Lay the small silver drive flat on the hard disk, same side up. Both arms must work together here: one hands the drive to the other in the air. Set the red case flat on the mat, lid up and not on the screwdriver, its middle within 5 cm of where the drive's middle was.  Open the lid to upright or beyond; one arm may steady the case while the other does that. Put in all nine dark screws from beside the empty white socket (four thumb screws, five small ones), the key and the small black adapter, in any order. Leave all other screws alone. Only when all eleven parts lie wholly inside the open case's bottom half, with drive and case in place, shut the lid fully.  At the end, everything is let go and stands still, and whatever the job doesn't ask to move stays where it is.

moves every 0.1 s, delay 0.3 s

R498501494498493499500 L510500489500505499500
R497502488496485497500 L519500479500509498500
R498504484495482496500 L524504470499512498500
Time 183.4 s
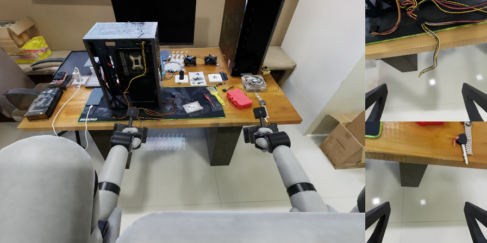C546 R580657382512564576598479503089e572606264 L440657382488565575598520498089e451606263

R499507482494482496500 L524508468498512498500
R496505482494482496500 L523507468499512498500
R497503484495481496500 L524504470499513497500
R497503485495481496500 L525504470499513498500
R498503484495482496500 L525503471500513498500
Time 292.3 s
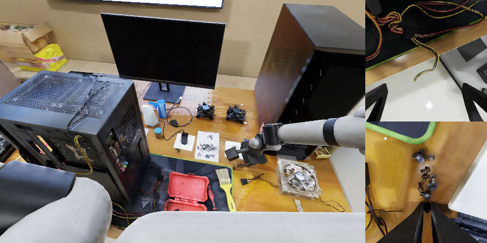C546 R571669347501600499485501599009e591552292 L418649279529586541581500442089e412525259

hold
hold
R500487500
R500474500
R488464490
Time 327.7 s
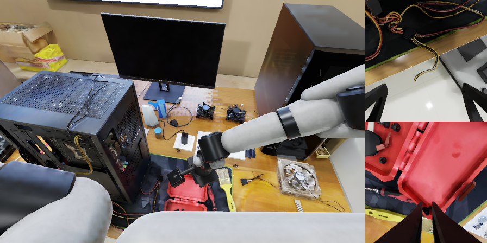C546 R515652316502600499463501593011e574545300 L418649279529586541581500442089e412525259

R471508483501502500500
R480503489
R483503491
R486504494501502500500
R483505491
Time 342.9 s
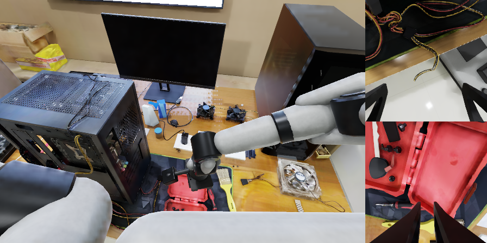C546 R517650316500600499484500599015e576547300 L418649279529586541581500442089e412525259

R532508521
R532508521
R532509521
R531509521
R531509521
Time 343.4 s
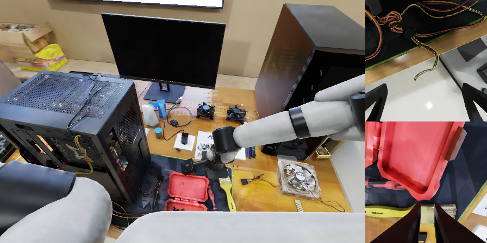C546 R530655326500600500484500599015e581544298 L418649279529586541581500442089e412525259

R531509520
R528508517
R523507514
R517505512
R511503506
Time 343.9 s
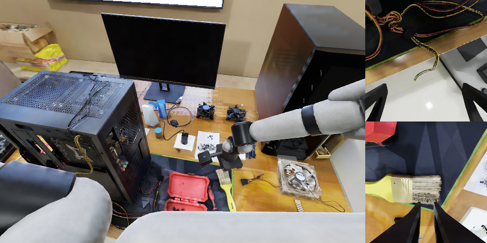C546 R545659337501600500484500599015e584543297 L418649279529586541581500442089e412525259

R509502504
R508502504
R510502506
R508502504
R507502503
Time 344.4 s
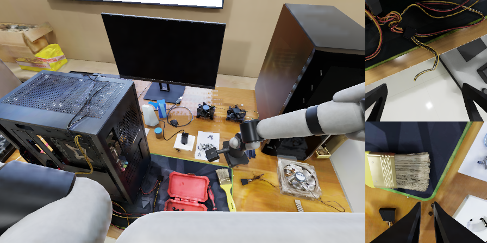C546 R552662343500600500484500599015e584545296 L418649279529586541581500442089e412525259

R507502503
R507501503
R506501503
R504500502
R502500500
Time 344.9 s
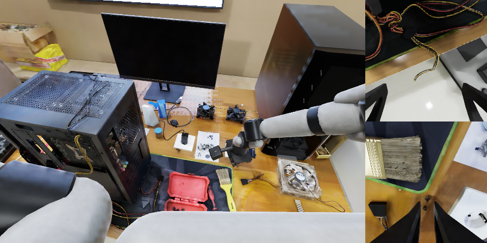C546 R555663345501600500484500599015e585546296 L418649279529586541581500442089e412525259

hold
hold
hold
hold
hold
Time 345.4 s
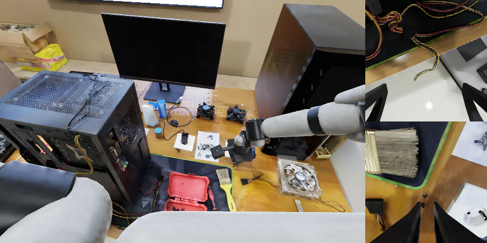C546 R556663346501600500484500599015e585546296 L418649279529586541581500442089e412525259

hold
R501501498500494500509
R502503496500488500509
R505506495500488499506
R505507497500492499500
R503505499500496500500
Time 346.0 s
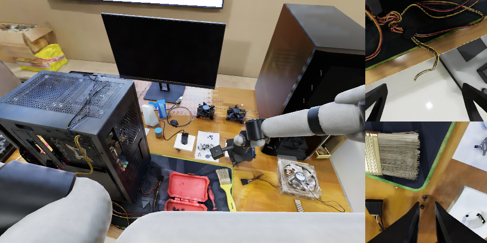C546 R555664345499600500476500597023e585546296 L418649279529586541581500442089e412525259

R501506498
R499507499
R499508500
R498507500
R497503500501499500495
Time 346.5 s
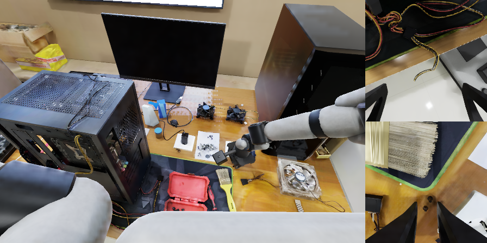C546 R557666344500600500469500595023e585547296 L418649279529586541581500442089e412525259

R497500501501499500495
R498499501501500500492
R498499502501500500492
R498499502501500500493
R498499501501500500495
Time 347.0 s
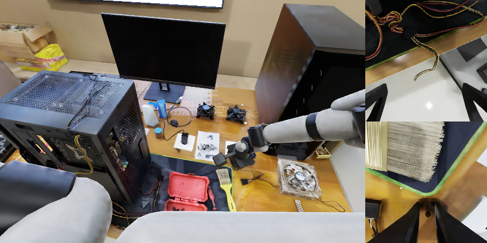C546 R558669344501600499469501595016e584549296 L418649279529586541581500442089e412525259

R499499501501500500495
R500499501501500500495
R501500501500500500495
R501500500
R500499500500500500506
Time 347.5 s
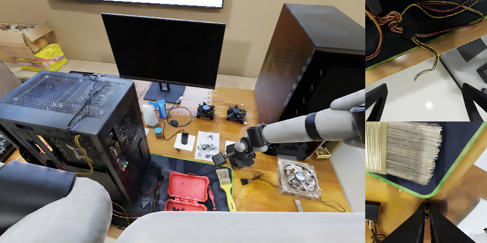C546 R557669344500600500469500595005e584548296 L418649279529586541581500442089e412525259

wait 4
R500487500
R500474500
R488464490
R480463479
R470466469
R469468470
R476474476
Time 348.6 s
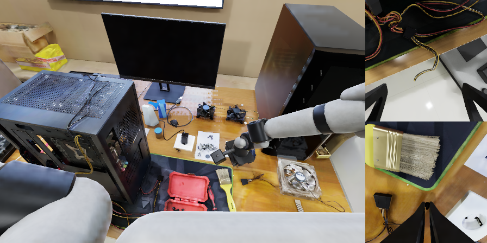C546 R553659341501600500468500595005e586542296 L418649279529586541581500442089e412525259

R480481481
R479491479
R476497476
R474503476
R474508475
